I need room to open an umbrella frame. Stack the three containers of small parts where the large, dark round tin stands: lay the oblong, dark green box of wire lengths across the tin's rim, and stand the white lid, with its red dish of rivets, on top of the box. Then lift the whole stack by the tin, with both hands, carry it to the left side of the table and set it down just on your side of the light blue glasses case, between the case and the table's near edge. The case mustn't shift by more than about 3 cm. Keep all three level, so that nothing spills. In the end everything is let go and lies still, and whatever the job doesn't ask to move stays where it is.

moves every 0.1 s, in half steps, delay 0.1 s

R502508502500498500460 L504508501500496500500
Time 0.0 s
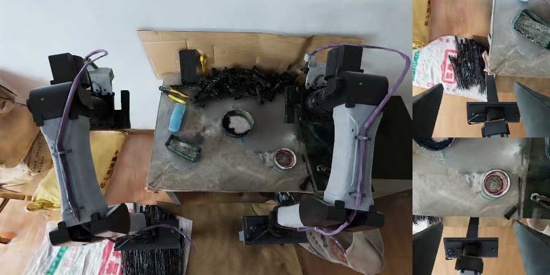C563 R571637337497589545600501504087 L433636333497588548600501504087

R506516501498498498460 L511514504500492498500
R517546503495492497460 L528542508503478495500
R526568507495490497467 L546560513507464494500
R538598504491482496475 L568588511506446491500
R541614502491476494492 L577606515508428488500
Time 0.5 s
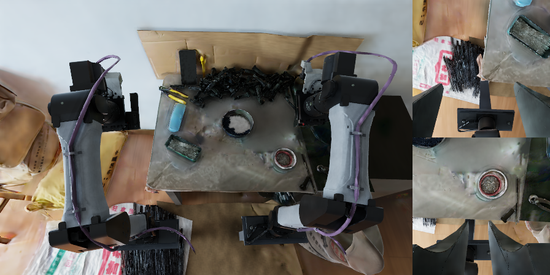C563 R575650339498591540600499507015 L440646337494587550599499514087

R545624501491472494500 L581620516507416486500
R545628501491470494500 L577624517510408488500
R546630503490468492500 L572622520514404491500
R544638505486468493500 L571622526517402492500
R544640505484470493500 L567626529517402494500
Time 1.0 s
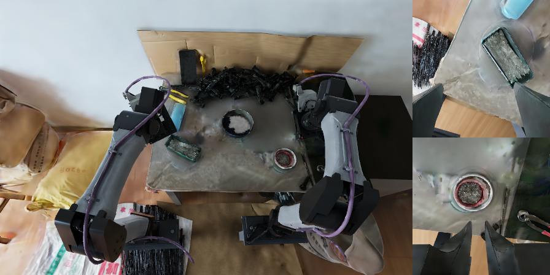C563 R586678342498594534597494522015 L460672340478586546584492554087

R544638505484472493500 L566626531520404496500
R537608501489476494500 L549598529522418497500
R528584496489480494500 L536572525522432499500
R520550496493486495500 L517540521520452500500
R514532497497490496500 L510522518518466500500
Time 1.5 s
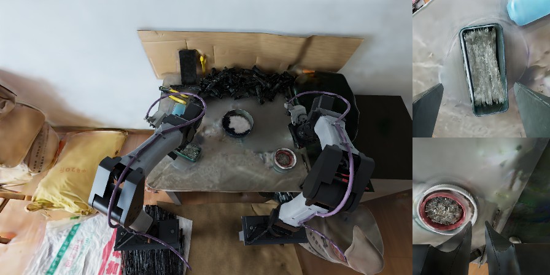C563 R593699343497597526593493535015 L472693343460584536553489584087

R509518496498494498500 L504506518515478501500
R505510497 L501500514511488502500
R504508497 L500500512509492502500
R504506497 L500498510507496503500
R504506497 L502498510507498503500
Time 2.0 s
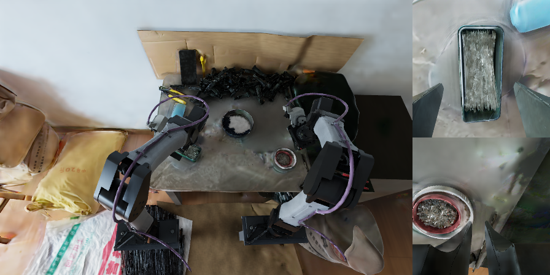C563 R594701343497597526592493538015 L472694344457583536546485588087

R504506497 L502498510505498503500
R502506498 L499500506
L499500506
L501496506
L503496504
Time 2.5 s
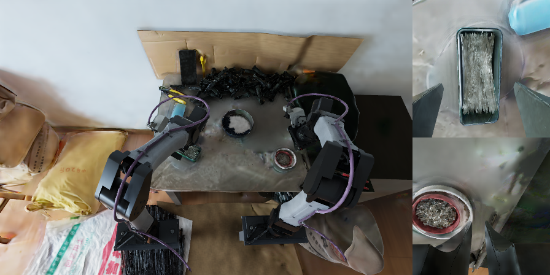C563 R594701343497597525592493538015 L472694345455581537545484588087

L503496504
hold
hold
hold
hold
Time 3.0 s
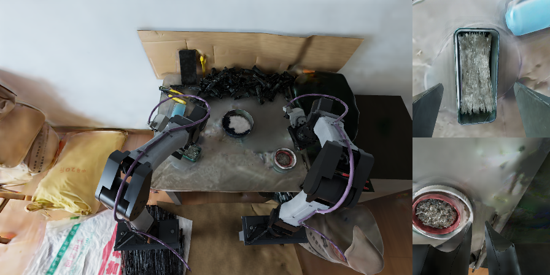C563 R594701342497597525592493538015 L472694346456581538545483588087

R497514495496500501500 L509526502495504503500
R494528489494500501500 L518548507489506506500
R494528489492500502500 L517546505489506506500
R493532487489500504500 L506538499489504506500
R494532491489500504500 L500526498493502504500
R492534489487500505500 L499526496493502504500
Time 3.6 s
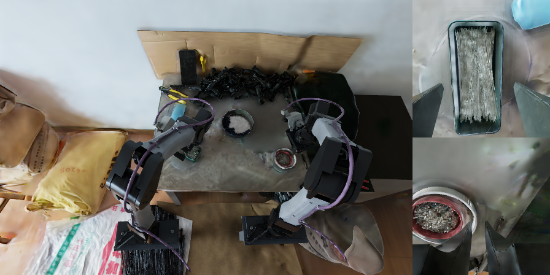C563 R593708340495598519593497538015 L474702346453582533547491588087

R494526491491500504500 L497524495493502504500
R495512497 L496522493493502504500
R496502501 L497520495493502504500
L496520493493502504500
L497520495493502504500
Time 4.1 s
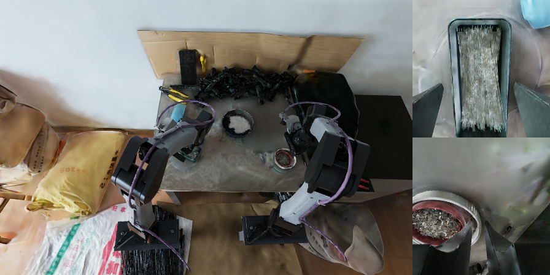C563 R593711339494599515593500538015 L474706345451582529547497588087

L497518495493502504500
L497520495493502504500
L497514495
L499508496
L500502498
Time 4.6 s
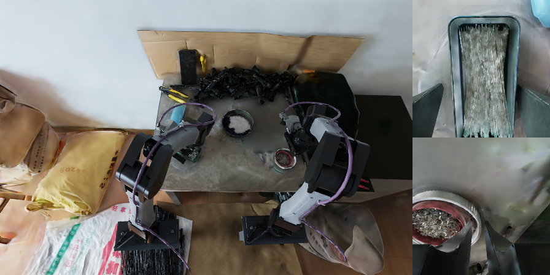C563 R593711339494599515593500538015 L473709344449582527547500588087

hold
hold
L499504496
L499502496
hold
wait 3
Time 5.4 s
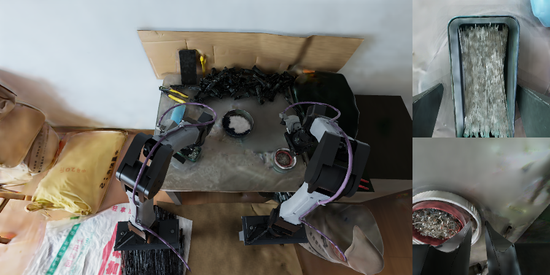C563 R593711339494599515593500538015 L473709344449582527548501588087

hold
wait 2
L500502498500500500460
L500502498500500500460
L500502498500500500460
L499502496498500500460
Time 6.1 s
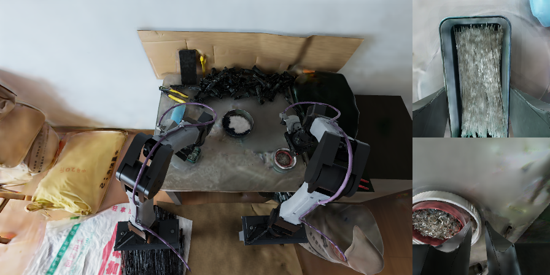C563 R593711339494599515593500537015 L474709344450582527548500588064

L499502496498500500460
L499502496500498500460
hold
L497502496
L500486498
L500470500
L501438506
L508410517
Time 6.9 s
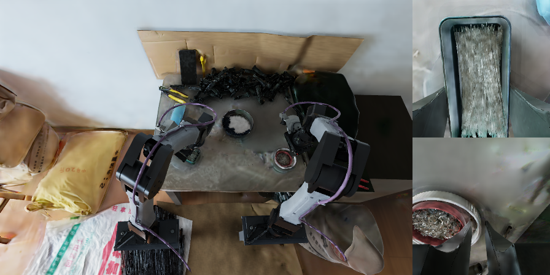C563 R593711339494599515593500537015 L472708341447582523548507588064

L517386535513502493490
L521374543516502490490
L548390553516516490490
L572412561516530490490
L597446566513544493490
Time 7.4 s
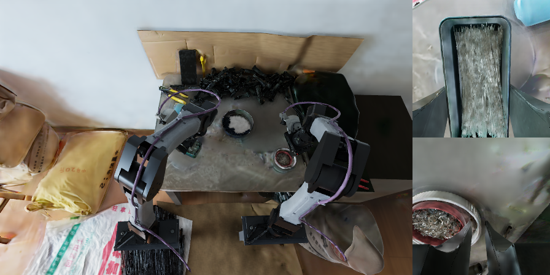C563 R593711339494599515593500537015 L479692348451583529553502585064

L605476564506552499490
L609498565502556502490
L609498565502560502490
L612490569504560501490
L612486569504562501490
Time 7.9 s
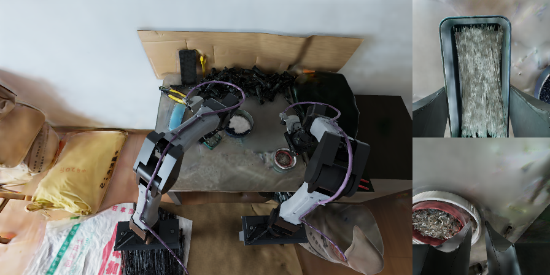C563 R593711339494599515593500537015 L502693359466583545580500561064

L614488568504562501490
L614490566504562501490
L614490566504562499490
L614488566504562499490
L598484557504554499490
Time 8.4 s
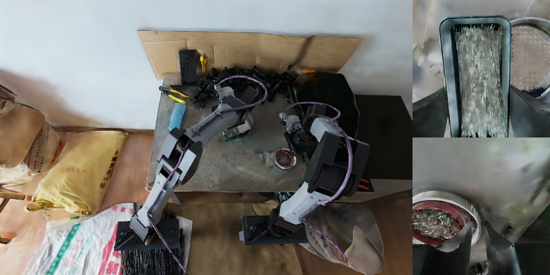C563 R593711339494599515593500537015 L525697372486583554597500526064

L583482546504546499490
L553480530504532499490
L535476523505522497490
L520472516505512497490
L513470516505508495490
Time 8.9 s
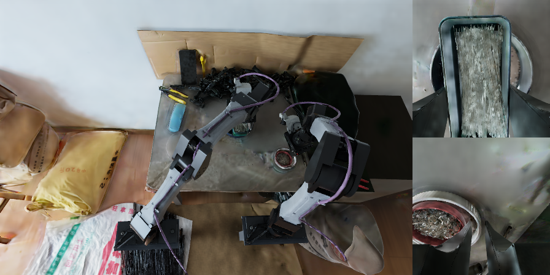C563 R593711339494599515593500537015 L536698377496583556600501506064

L509472512505504495490
L507474513505502495490
L507474513505502495490
L507474513505502495490
L504478511505500497490
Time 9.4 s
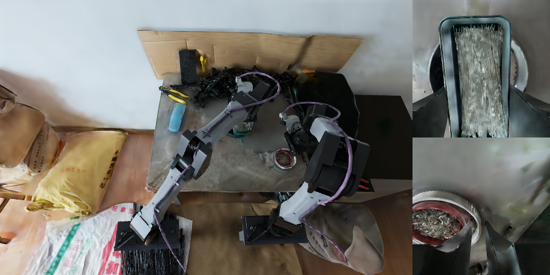C563 R593711339494599515593500537015 L537697377498583556600500504064

L500486508
L497494505
L496500503
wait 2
L496512499498500502490
L495522497
L495524495496500503490
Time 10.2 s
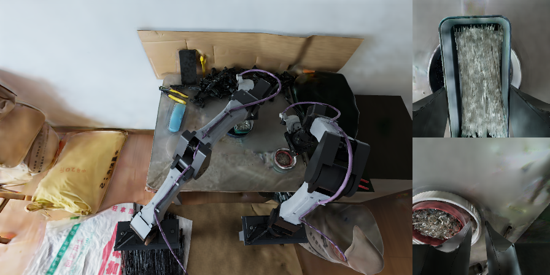C563 R593711339494599515593500537015 L537695378499582558600498503064

L494528493495500505490
L495524495495500503490
L495530495495500505490
L495530495495500505490
L497528495495500503490
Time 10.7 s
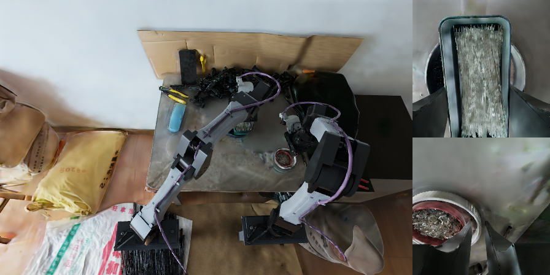C563 R593711339494599515593500537015 L537699378498583556600500503064

L497524495
L497518495
L497514495
L497514495
L499512494
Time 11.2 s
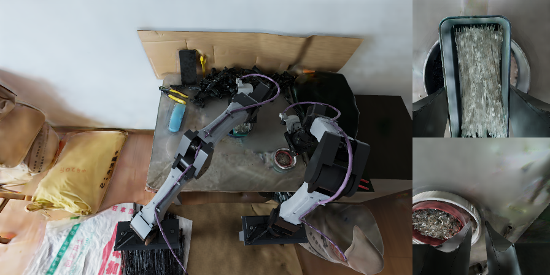C563 R593711339494599515593500537015 L537701377497583555600501503064

L499512494
L499512494
L497508495
L497508495
L496506493
L496506493
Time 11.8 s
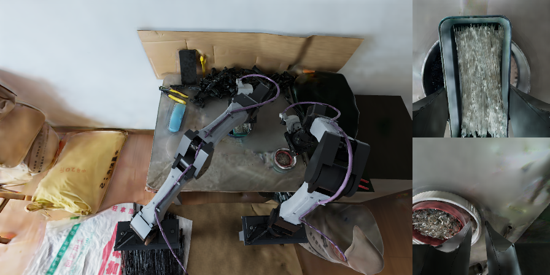C563 R593711339494599515593500537015 L537702378497583555600501503064

L496506493
L499506494
L499506496
L499504496
L502504498
L502504498
L502504498
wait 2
R500500500500500500485 L500502500498500502524
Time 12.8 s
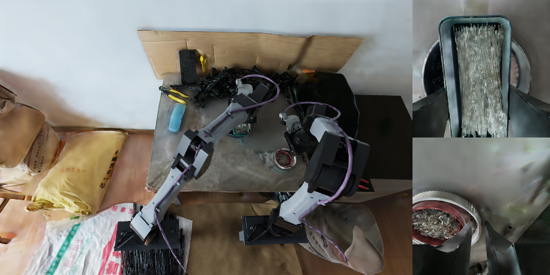C563 R593711339494599515593500537015 L537702377497583555600501503064

R500500500500500500485 L500502500498500502524
R502502498500500500494 L504502507502500500520
L507492513505500497500
L507482513507500496500
L506482511507500496500
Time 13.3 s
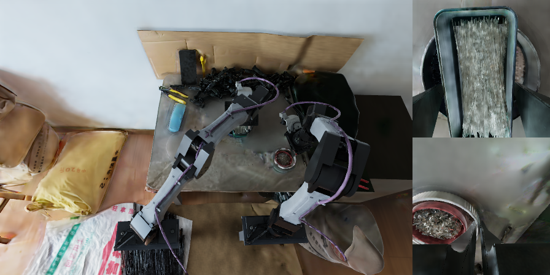C563 R593711339493599515593501537005 L536704375496586552600503503086

L504484509505500497500
R500484500502500498496 L502468508507500496500
R501468504505500497496 L502450508509500494500
R498438511507502496496 L504416507514498491500
R496410521513504493496 L504382509520498486500
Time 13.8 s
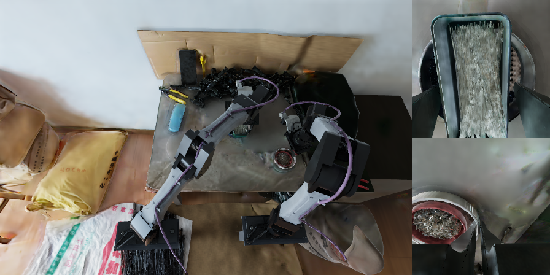C563 R592710338492599513593502537004 L537703376497585553600502503086

R481380545517506492497 L476366501509498476500
R466362562517510492497 L443368491497500466500
R442380575515518493497 L401404474475502458500
R429406582513526493497 L370444464458506454500
R415440583507532496497 L376476454450512455500
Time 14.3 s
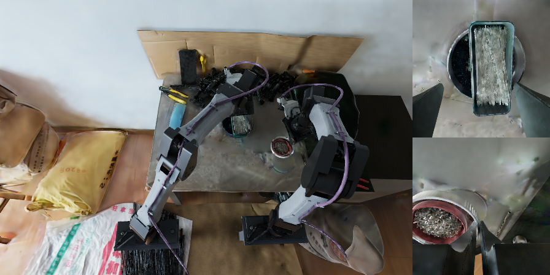C563 R583691349494598518593499536004 L522684376512586549598483506086

R413470581502536498497 L401486447452520457500
R410488578498538498497 L446488446464522465500
R410486578500538498497 L478482452475522470500
R411482582504538497497 L502476459487518478460
R413480581505538497497 L507476466493512485460
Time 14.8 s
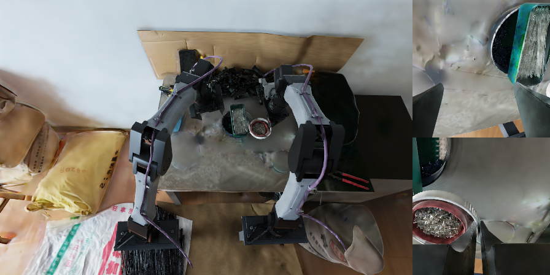C563 R562689366495598517598502522004 L507685372530591528594467507069

R425482571504534497497 L505478473496508491464
R437482562504532497497 L499480478499504494485
R460482545505526497497 L497482478499504494492
R476480532507520496497 L496482480
R491480516505514495497 L498482488
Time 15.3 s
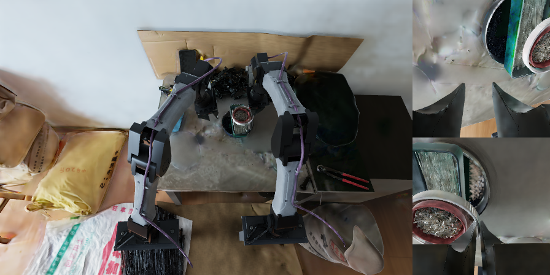C563 R549690377496598517600503508004 L508683369534590526593464504033

R498480511505510495497 L497490495
R501482506505508495497 L497500496
R503484504503506495497 L498504498
R503484504503504495497 L500504498
R503482504505504495497
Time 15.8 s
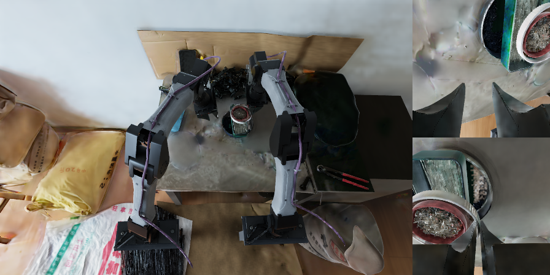C563 R548689378497598517600502505004 L508681369536590526592462504033

R501486506505502495497
R500488502
R500488502
R502492502
R502492500
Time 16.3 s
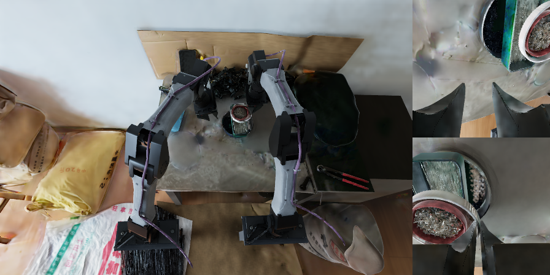C563 R548688379499598519600500504004 L508682368536590526593462504033

R500492500
R500492500
R500494500
R500494502
R500494500
R500494500
R500494500
R500494500
R500494500
R500494500
R500494500
R500494500
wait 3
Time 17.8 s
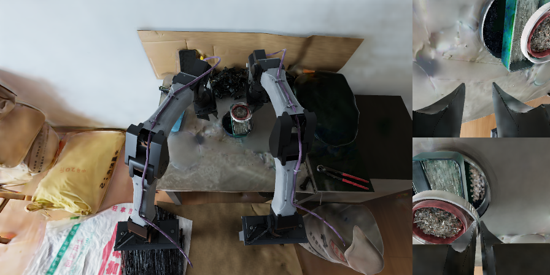C563 R548687379499598519600500504004 L508682368536590526593462504033

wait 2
R493512497496500501497
R489520494
R488524492494500499497
R488530492492500500497
R492536489489500498497
R496542489487502499497
R496546489487502499497
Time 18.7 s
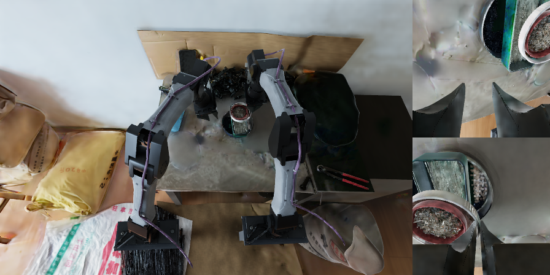C563 R547687379499598520600500505004 L508682368536590526593462504033

R498552488485502497497
R498556488485502497497
R498554488485502497497
R498554488485502497497
R498554488485502497497
R498554488485502497497
R498554488485502497497
R498548488485500499497
R500530492491500498497
R501512496
hold
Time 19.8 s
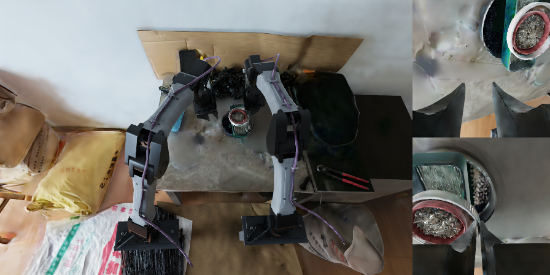C563 R547694377500599514600499504004 L508682368536590526593462504033

hold
R502502498500500500514
R502502498500500500510
R500498500500500500506
R498494500
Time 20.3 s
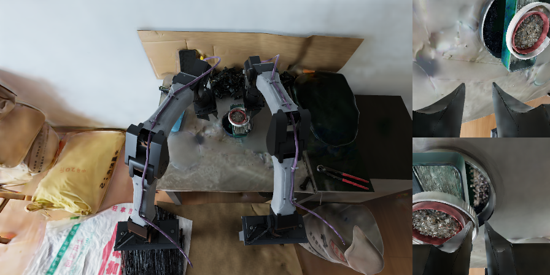C563 R547695377501599513600499504014 L508682368536590526593462504033

R498494502
R498494502
R498478502504500501500
R498460502511500502500
R499432504517500503500
R499406504524500505500
R499386504530500506500
R500382502530500506500
R530424486519500523500
